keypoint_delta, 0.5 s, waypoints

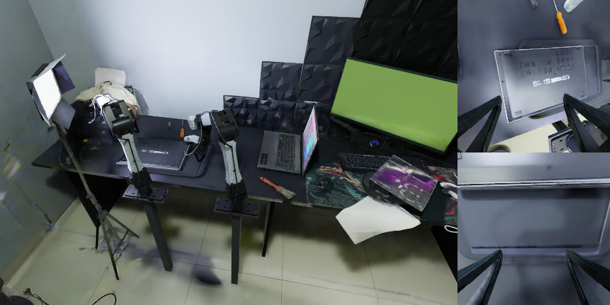R -154 911 1089, -21 98 5, 17 -2 99, 98. L -545 795 1147, 33 88 34, 93 -25 -27, 98. Camera 959, 0 64 77, 100 0 0

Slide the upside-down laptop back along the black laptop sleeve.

R552512494495500495497501504 L444574519529467482548497506
